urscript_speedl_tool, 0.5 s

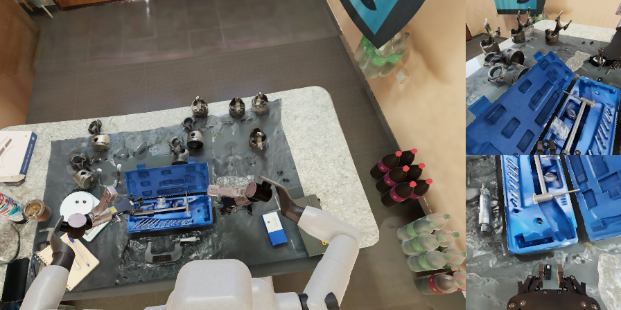R -72 1207 360, -60 80 5, 8 0 100, 20. L -406 1159 367, 64 55 53, 64 0 -77, 11. Camera 1264, -1 89 45, 100 2 0

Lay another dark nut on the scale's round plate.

speedl(in_tool([-0.022, -0.001, 0.008, -0.04, -0.07, 0.04]), a=5) # right
rq_move(175) # right
speedl(in_tool([-0.068, -0.090, -0.093, 0.36, 0.00, -0.27]), a=5) # left
rq_move(244) # left
